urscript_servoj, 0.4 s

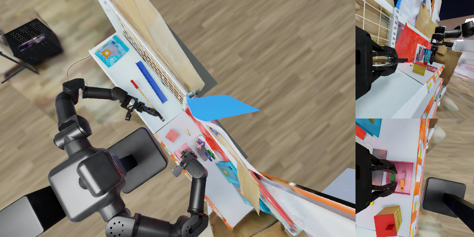R joints -81 -50 96 -94 33 -53 62, 391 -206 52, -1 0 -100, -22 97 0, 32. L joints -2 68 -41 -98 -40 -28 26, 386 160 83, 56 -82 -13, -26 -2 -97, 16. Camera 418 -52 1194, 6 10 -99, 84 -55 0
servoj([-1.4114, -0.8655, 1.6745, -1.6478, 0.5676, -0.9286, 1.0855]) # right
rq_move(168) # right
servoj([-0.0392, 1.1860, -0.7192, -1.7084, -0.6921, -0.4944, 0.4599]) # left
rq_move(212) # left

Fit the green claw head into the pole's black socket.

servoj([-1.4394, -0.7537, 1.5499, -1.7487, 1.5663, -1.4511, 0.1782]) # right
rq_move(165) # right
rq_move(255) # left
